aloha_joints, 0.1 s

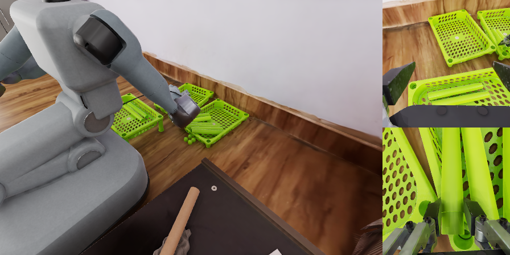R joints -31 70 -40 76 102 0 54, 512 -43 75, 47 5 -88, -36 -90 -25, 29. L joints 116 -76 -73 -136 -19 32 39, 304 325 381, 79 -23 -57, -28 -96 -1, 101. Camera -249 -723 866, 58 49 -66, 64 -77 0
[2.021, -1.327, -1.266, -2.380, -0.337, 0.561, 0.680, 1.00, -0.547, 1.219, -0.689, 1.320, 1.780, 0.003, 0.938, 0.28]

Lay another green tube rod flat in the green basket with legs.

[2.021, -1.327, -1.266, -2.380, -0.337, 0.561, 0.680, 1.00, -0.543, 1.205, -0.688, 1.356, 1.785, -0.003, 0.962, 0.00]
